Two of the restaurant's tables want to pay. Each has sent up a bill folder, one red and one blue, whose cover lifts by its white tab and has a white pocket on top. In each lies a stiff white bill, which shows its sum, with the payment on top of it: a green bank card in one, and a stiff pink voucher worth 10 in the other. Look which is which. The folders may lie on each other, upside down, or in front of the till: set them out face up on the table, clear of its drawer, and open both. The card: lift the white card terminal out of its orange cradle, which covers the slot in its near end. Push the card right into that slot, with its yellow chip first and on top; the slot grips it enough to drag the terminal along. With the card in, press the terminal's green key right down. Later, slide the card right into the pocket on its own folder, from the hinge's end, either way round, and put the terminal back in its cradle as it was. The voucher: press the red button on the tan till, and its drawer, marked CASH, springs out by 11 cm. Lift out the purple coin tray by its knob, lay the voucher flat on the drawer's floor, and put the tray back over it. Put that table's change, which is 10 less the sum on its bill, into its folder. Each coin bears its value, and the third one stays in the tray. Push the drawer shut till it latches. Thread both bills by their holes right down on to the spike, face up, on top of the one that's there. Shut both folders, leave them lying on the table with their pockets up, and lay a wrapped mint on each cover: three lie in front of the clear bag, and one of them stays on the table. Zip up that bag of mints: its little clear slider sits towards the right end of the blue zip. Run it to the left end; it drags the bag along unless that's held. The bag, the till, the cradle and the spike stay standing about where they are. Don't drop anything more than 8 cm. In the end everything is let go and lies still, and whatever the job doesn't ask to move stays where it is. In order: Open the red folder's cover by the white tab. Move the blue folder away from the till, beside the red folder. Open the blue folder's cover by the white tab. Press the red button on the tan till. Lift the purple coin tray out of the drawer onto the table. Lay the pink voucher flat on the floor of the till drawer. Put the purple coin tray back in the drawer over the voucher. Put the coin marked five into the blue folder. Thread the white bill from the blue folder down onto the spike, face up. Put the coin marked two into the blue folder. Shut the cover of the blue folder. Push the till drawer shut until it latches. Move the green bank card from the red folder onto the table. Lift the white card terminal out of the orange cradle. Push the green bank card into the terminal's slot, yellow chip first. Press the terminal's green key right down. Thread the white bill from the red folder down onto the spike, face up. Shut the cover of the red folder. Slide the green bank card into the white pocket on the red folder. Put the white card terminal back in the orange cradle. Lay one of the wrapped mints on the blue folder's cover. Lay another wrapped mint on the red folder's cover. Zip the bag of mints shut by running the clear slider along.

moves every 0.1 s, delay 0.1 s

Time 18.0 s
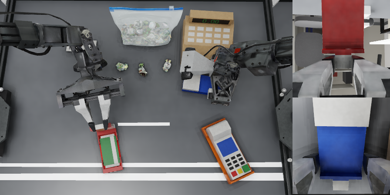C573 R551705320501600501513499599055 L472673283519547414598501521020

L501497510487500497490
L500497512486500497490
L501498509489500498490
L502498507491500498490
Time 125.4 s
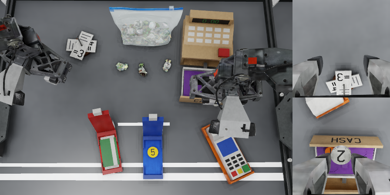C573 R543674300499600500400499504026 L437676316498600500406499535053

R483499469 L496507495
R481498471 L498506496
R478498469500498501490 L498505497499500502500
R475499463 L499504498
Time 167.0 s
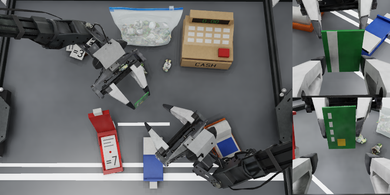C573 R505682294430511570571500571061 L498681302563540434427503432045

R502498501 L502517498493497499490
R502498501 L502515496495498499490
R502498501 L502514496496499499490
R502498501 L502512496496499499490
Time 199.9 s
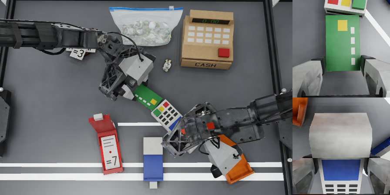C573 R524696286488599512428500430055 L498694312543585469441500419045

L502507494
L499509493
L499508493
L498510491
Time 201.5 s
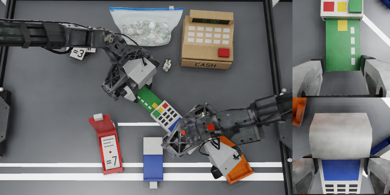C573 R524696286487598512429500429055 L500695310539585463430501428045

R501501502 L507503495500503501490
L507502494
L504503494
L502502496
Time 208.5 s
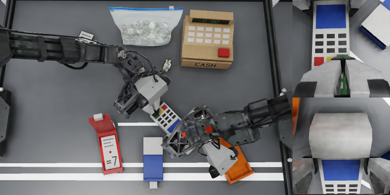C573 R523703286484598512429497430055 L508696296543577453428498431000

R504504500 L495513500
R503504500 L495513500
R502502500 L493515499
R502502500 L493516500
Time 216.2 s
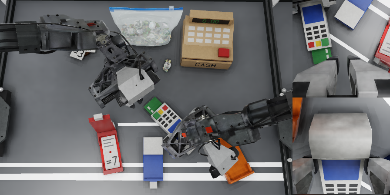C573 R524704286485598512429498430055 L495668296527589463417502444020

L492467487507507501518
L487480482508507502506
L480490477509507503500
L475493469510509505500
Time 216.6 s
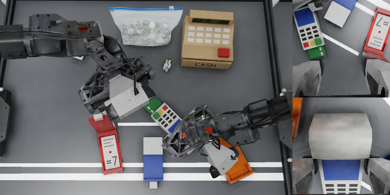C573 R524704286485598512429498430055 L491659290520593469413503451048

L476510472509510506500
L480524479509509506500
L483533484509508506500
L487528489507505504500
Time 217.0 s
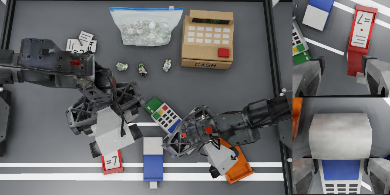C573 R524704286485598512429498430055 L484662281512597477408502461048

L488533490507506505500
L489539491508506505500
L488543491509507506500
L489534492507506505500
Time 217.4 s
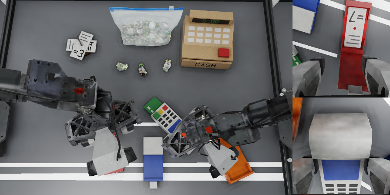C573 R524704286485598512429498430055 L481671277507599485405502468048

L490534492506506505500
L490536494507505505500
L490536495507505504500
L491531495506505504500
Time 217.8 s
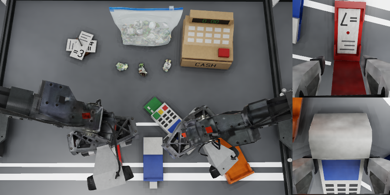C573 R524704286485598512429498430055 L478684273501600494403499475048

L493521498504504503500
L494519500502502502500
L496517501
L496518501502501502500
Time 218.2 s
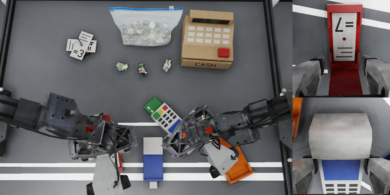C573 R524704286485598512429498430055 L476691272499600497402499479048

L497515501
L496514501
L496513500
L496514501
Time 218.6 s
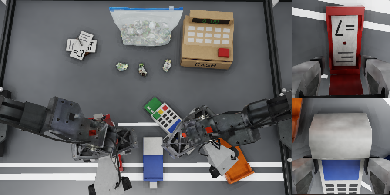C573 R524704286485598512429498430055 L477695272499600498402498479048

L495513501
L495511501501501501500
L495508502
L495505501
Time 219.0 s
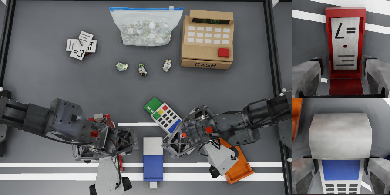C573 R524704286485598512429498430055 L477697272499600499402499480048

L495504502
L495505502
L495505502
L496504501
L496504501
L495504501
L496504502
L496504502
L496504502
L496504502
L496504501
L496504501
L496504502
L496504502
L496504501
L496503502
L497502501
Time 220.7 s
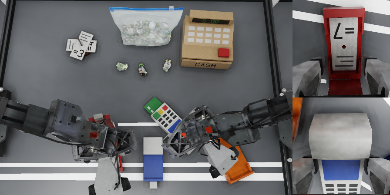C573 R524704286485598512429498430055 L476698272499600499402498480048

hold
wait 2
L499508500
L499513499
L499512499
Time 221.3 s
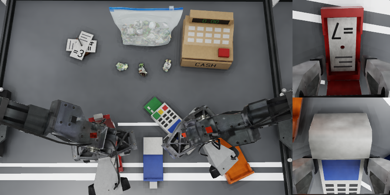C573 R524704286485598512429498430055 L476699272498600499402498480048

L500511499
L500511499
L500510499
L500508500
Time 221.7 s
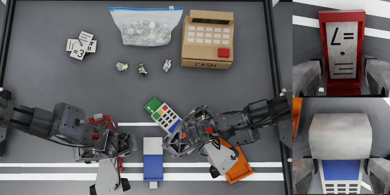C573 R524704286485598512429498430055 L476703272498600499402498480048

L499508500
L499507500
L500508500
L501505499
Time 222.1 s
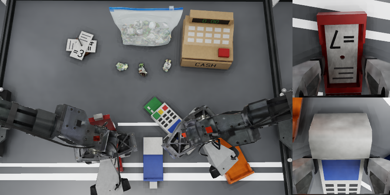C573 R524704286485598512429498430055 L475705272498600499402498480048

R501501501 L500505500
L500504500
L500504499500499500500
L501504500
L501504499
L501504499500499500460
L501504500500499500460
L501503500500499500462
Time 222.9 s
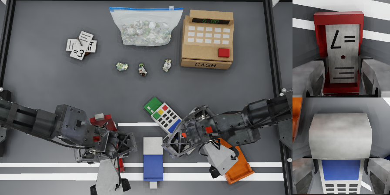C573 R524704286485598512429498430055 L475705272498600499402498480038

L501503499500499499462
L501503500500499499462
L501503500
L501503500
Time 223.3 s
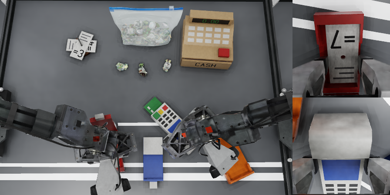C573 R524704286485598512429498430055 L475705272498600500402498480038

L501503500
L501504500
L501503500
L501503500
L501504500
L501503500
L501503500
L501503500
L500503500
L501503500
L501503500
L504495500
L506486499499500497490
L506482499
L507478499500500497490
L506464499
L506451499
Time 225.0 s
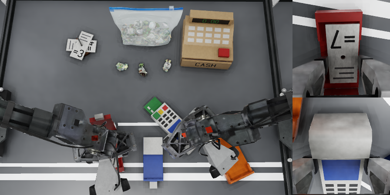C573 R524704286485598512429498430055 L475702272498600500402498480038

L507436499499499497490
L507428501499499496490
L505425500499499497490
L504424499499500497490
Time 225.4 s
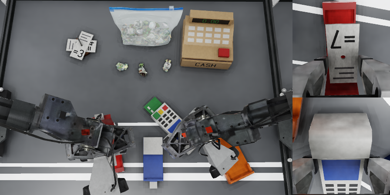C573 R524704286485598512429498430055 L475683272498600500402498480038

L503424502499499497490
L501424507499497497490
L496430520499493497490
L491437534499488497490
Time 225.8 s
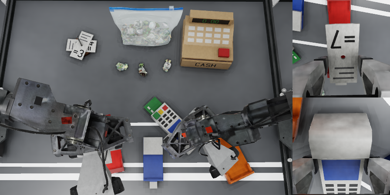C573 R524704286485598512429498430055 L475660272498600500402498479038

L487457542499486498490
L486473543500485498490
L485484541500486498490
L488491528500490499490
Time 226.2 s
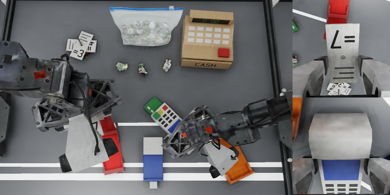C573 R524704286485598512429498430055 L471648284499600500406499466038

L488494529500490499490
L486496533500488499490
L484497540499486499490
L488497531500489499490
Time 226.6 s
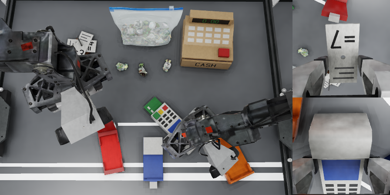C573 R524704286485598512429498430055 L466647294499600500410499456038

L488498530500489499490
L487498531500489499490
L484497540500486499490
L488498531500489499490
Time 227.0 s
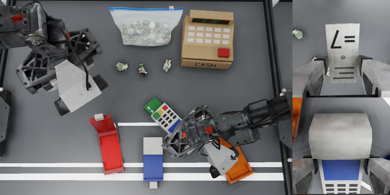C573 R524704286485598512429498430055 L462647305499600500417499444039

L488497530500490499490
L487498532500490499490
L484497539500487499490
L488497531500490499490
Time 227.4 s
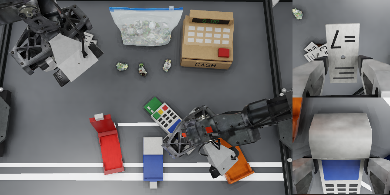C573 R524704286485598512429498430055 L457647317499600499427499432039

L488501530500490500490
L487504532500489500490
L485507539500486500490
L489507529499490500490
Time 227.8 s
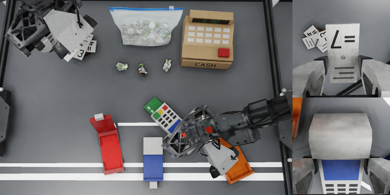C573 R524704286485598512429498430055 L453647326499600499435499424039

L490514526499489500490
L490521526499486500490
L490522525499486500490
L492528521500485500490
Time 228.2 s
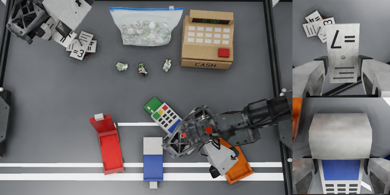C573 R524704286485598512429498430055 L448652337499600499448499414039

L494536514500485500490
L496540511500485500490
L497541508499486500490
L498540505499488500490
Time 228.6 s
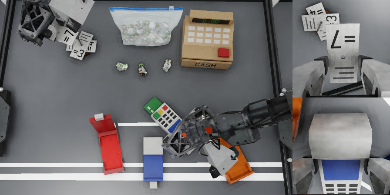C573 R524704286485598512429498430055 L447664342499600499464499407039

L499537502499489500490
L500531501500491500490
L500525502500493500490
L500520502500495500490
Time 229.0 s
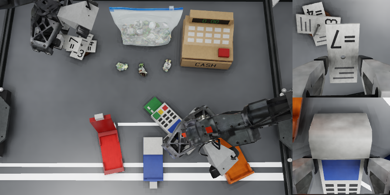C573 R524704286485598512429498430055 L446675342500600499475498403039

L500516502500496500490
L500514501
L500512501
L499511501500497500490
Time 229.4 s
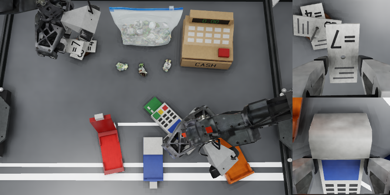C573 R524704286485598512429498430055 L446680342500600499479499402039

L499511501
L500510502
L500509502500498500490
L500506501
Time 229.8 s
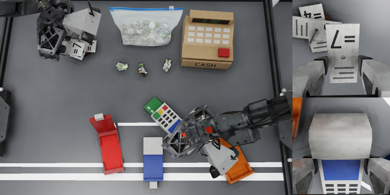C573 R524704286485598512429498430055 L446683342500600499481499402039

L500504501
L499502501
L499502502
L499502502
L499502501
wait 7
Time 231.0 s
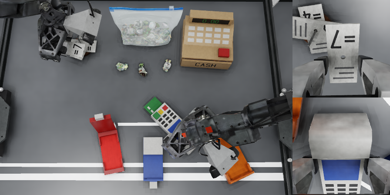C573 R524704286485598512429498430055 L446685342500600499482499402039

hold
L504500512
L508499521
L508497520
L508497519500500500490
L508496518
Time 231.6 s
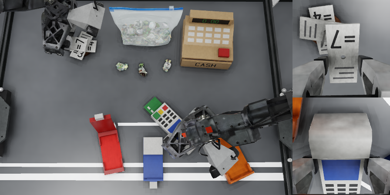C573 R524704286485598512429498430055 L448686347499600498483498401039

L508497517
L507496514
L505498512
L505499511
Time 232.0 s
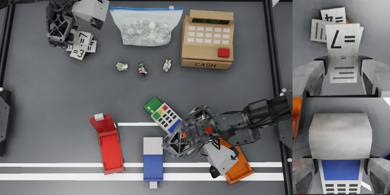C573 R524704286485598512429498430055 L450686352498600498483497401039

L505500510500501500490
L505500510
L504498507
L503497505
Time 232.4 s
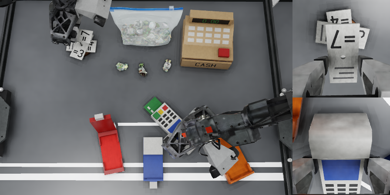C573 R524704286485598512429498430055 L451687354498600497483496401039

L502497501
L501497499
L501497499
L501497498
L501496499
L501496498
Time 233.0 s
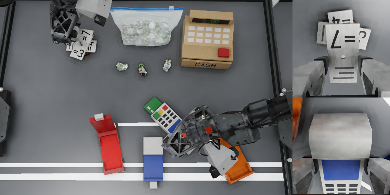C573 R524704286485598512429498430055 L451687354498600497483497401039

L501496499
L501497499
L501496499
L502496499
L501497499
L502496499
L501496499
L500497499
L500496499
L501497499
L502494498
L503492499502502498490
L501497498501502499490
L501501498
L501503498500501500490
L501504499
L500507498
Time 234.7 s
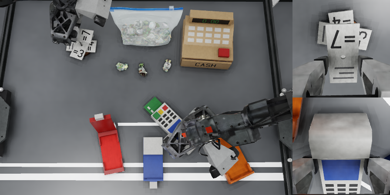C573 R524704286485598512429498430055 L451688354498600498483497401038

L500509498
L500508498
L500508498
L499508497
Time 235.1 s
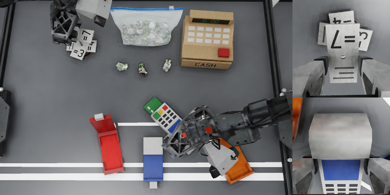C573 R524704286485598512429498430055 L451688355499600498483498401038

L500508497
L500508498
L500508498
L499509497
L499509497
L499508497
L499508497
L499508498
L499508498
L499508497
L499508497
L499508497
L499508497
L499508497
L499508497
L500504497
L500500496
L501493498500501500490
L503486501
L503486501
L504488502
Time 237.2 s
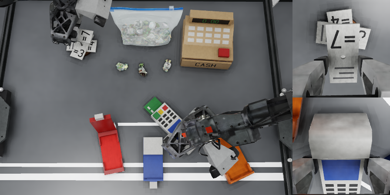C573 R524704286485598512429498430055 L451687354497600497483496402038

L503493501
L502496500
L501499499501501500490
L501498498
